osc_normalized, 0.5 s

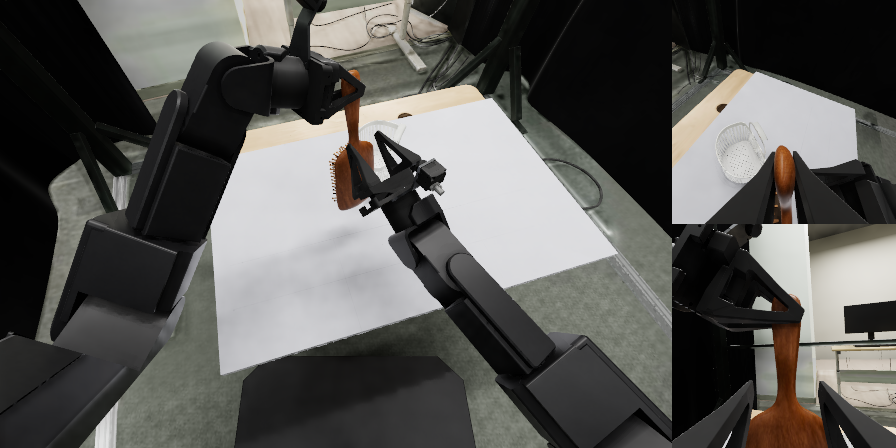R 535 -13 241, 78 49 38, 55 -83 -7, 50. L 580 6 304, 44 -80 -41, -80 -55 22, 13. Base. Camera 217 25 572, 49 2 -87, 0 -100 -2

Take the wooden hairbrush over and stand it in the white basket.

[-0.113, -0.359, -0.044, -0.074, 0.063, 0.083, 0.00, 0.123, 0.045, 0.172, 0.031, 0.005, 0.124, 1.00, 0.000, 0.001, 0.001]
